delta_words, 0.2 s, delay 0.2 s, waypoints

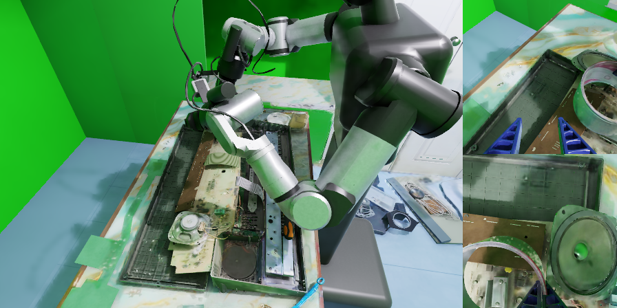R -56 545 823, -37 93 0, 0 0 100, 3. L -106 496 696, -40 53 74, 88 1 47, 33. Camera 702, 0 68 73, 100 0 0

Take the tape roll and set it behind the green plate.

R left 26 up 3 near 30 tipaway 0 close 3 L right 1 down 6 away 16 cw 2 tipright 1 close 1
